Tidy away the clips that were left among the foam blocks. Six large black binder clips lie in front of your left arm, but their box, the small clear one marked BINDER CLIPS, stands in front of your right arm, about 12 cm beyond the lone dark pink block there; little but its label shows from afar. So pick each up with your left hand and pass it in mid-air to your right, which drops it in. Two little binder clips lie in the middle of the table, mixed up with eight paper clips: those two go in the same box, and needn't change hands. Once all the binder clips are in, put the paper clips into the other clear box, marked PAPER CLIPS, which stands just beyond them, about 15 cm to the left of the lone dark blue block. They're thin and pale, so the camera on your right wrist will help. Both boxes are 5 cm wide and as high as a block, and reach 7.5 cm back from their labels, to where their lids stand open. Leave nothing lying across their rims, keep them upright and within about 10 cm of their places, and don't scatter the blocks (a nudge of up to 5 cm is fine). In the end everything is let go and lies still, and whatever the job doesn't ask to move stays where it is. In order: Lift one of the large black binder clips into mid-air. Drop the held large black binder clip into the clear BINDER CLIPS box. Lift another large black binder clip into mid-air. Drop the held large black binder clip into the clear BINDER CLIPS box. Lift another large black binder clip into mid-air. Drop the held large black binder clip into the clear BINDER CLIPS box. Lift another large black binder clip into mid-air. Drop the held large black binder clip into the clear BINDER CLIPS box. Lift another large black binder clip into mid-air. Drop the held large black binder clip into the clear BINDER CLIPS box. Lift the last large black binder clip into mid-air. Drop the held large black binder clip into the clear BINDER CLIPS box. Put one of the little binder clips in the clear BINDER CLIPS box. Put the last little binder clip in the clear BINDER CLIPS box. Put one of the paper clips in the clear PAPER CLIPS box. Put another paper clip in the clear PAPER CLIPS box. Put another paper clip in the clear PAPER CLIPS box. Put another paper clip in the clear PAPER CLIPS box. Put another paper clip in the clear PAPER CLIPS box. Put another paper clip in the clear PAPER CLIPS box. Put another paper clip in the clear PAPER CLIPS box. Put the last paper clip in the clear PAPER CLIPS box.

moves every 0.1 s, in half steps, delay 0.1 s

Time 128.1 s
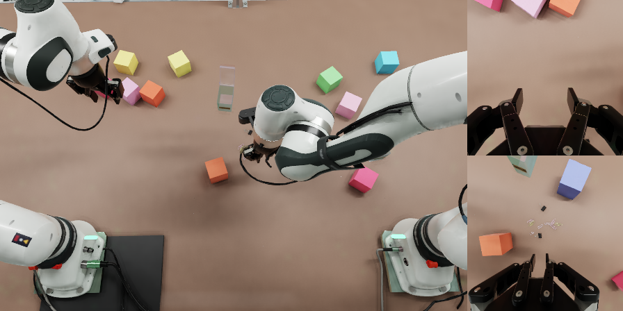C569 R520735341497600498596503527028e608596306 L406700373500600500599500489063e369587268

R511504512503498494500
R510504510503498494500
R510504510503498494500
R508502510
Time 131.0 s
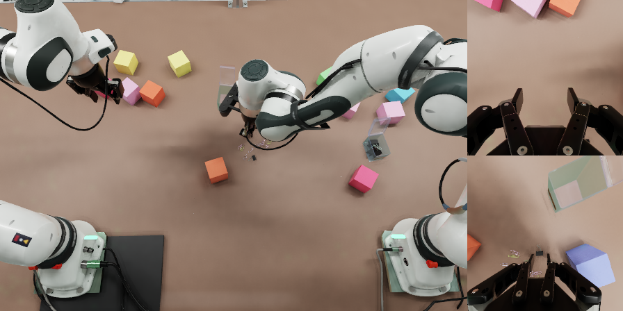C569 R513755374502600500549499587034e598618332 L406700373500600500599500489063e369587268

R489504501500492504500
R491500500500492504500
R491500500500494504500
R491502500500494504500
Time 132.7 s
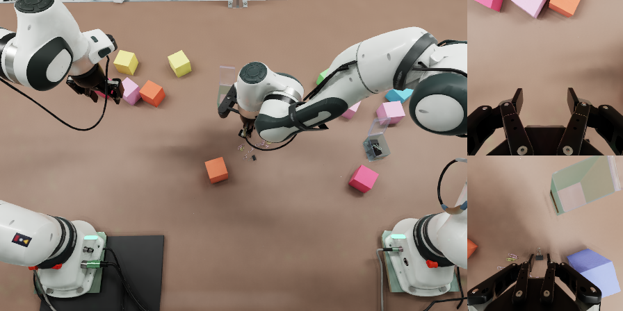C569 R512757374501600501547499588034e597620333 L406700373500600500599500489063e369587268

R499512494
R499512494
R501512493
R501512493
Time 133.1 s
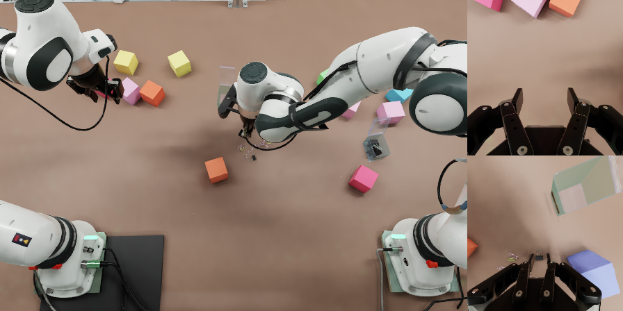C569 R512757374501600501546499589034e597620333 L406700373500600500599500489063e369587268

R501512493
R501512493
R501512493
R501508493
R501502493
R501498493498502501500
R501494493
R501494493
R501494493
R501494493
R501494493
R501494493498500501466
R501494493498498501466
R501492493498498501467
R505486493497498499482
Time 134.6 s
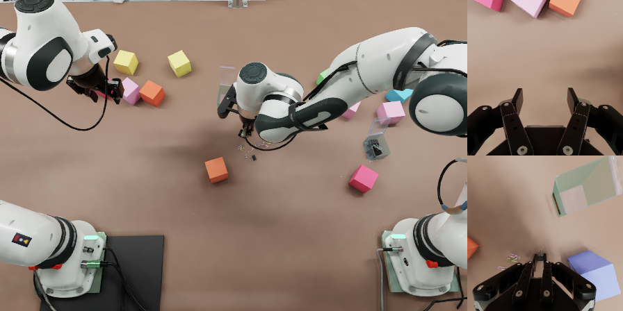C569 R511757374500600501546499589018e597620333 L406700373500600500599500489063e369587268

R506464494497498499484
R506442494497498499484
R511402494497500499484
R516362491
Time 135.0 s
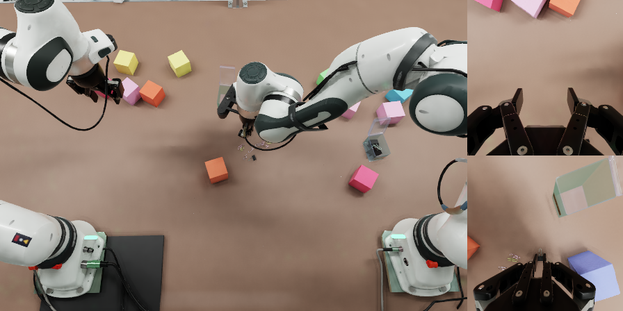C569 R510755374500600501545499589017e599618332 L406700373500600500599500489063e369587268

R555350484497510499490
R595356473496520497490
R656396456496530497490
R698434442495538496490
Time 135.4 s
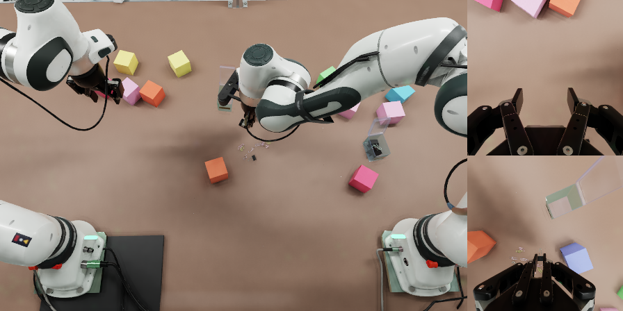C569 R514740375499600500551501586017e604610327 L406700373500600500599500489063e369587268

R724462435497542495490
R731474431497546495490
R730476429500548496490
R725474432502548495490
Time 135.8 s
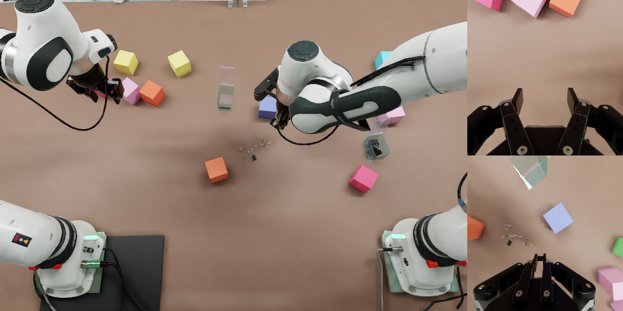C569 R545737369499600495571504570017e616596313 L406700373500600500599500489063e369587268

R724472435503546494490
R722472438503546494490
R721474441506548494490
R718474445506548494490
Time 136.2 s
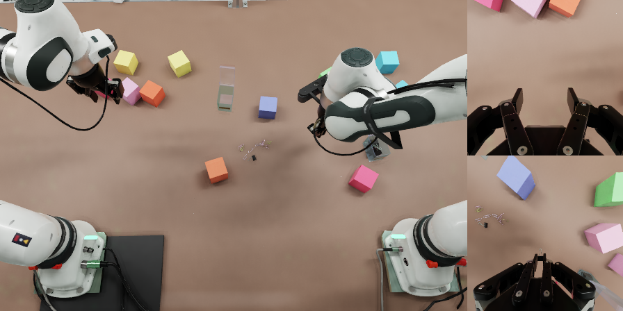C569 R575736361500600492586504551017e623589296 L406700373500600500599500489063e369587268

R716476446506548494490
R712476446507548496490
R684478450507542496490
R657478453508536498490
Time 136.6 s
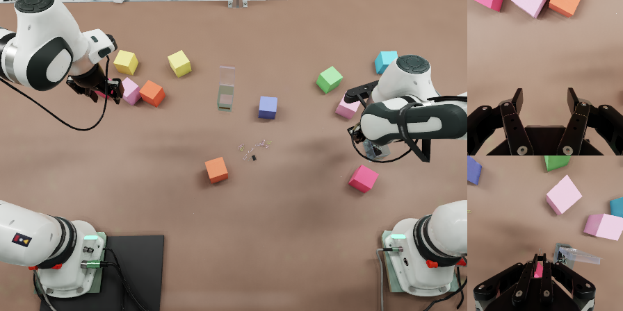C569 R606736356501600492596501529017e627587281 L406700373500600500599500489063e369587268

R601480463506522499490
R556482474506514499490
R523484480504506500490
R512484484
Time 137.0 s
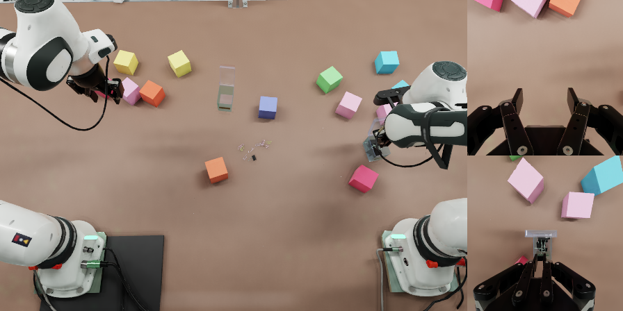C569 R618735353501600493598500520017e629587274 L406700373500600500599500489063e369587268

R508486486
R508486486
R508486486
R509484488
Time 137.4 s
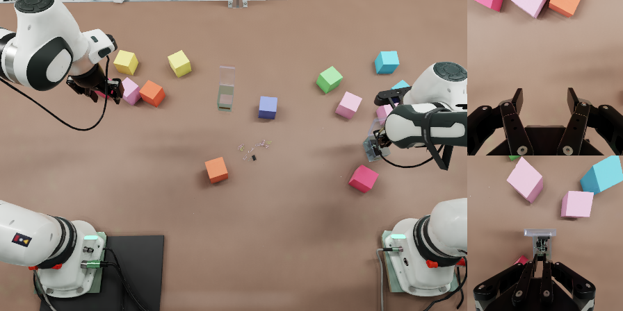C569 R618735352501600493598501519017e629587272 L406700373500600500599500489063e369587268

R508484493
R506484499
R503488501
R499494503
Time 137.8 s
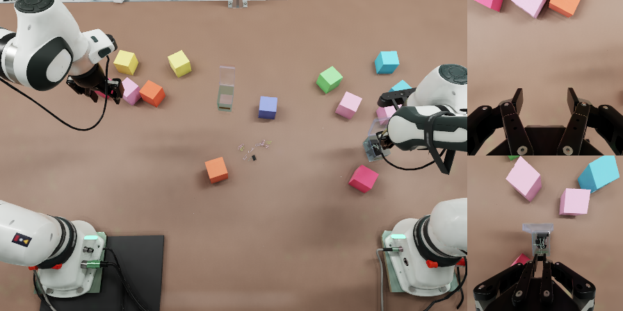C569 R619733351501600494598500519017e628587268 L406700373500600500599500489063e369587268

hold
R496504502
R498506501
R498506501
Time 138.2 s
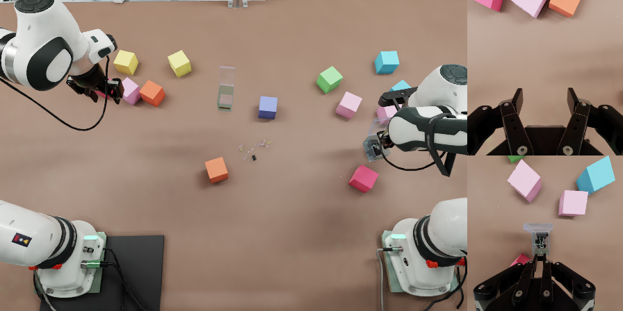C569 R619733351501600495598500519017e628587267 L406700373500600500599500490063e369587268

R498506501
R496504502
R496504502
R496504502
R496504502
R496510502
R497516499501500502490
R497532499505500502490
R498546501511502503490
R497548499510502501490
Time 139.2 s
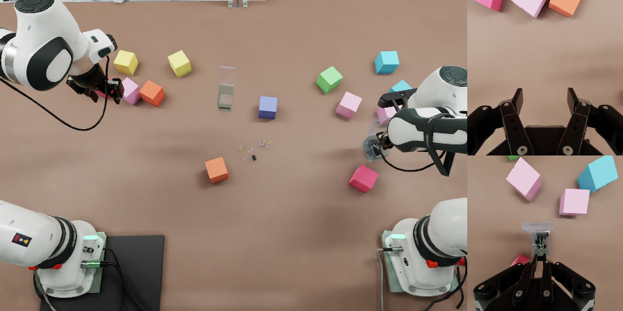C569 R619736351500600497598500518017e628587269 L406700373500600500599500490063e369587268

R495542496507502501490
R492526498
R492512502
R493504504
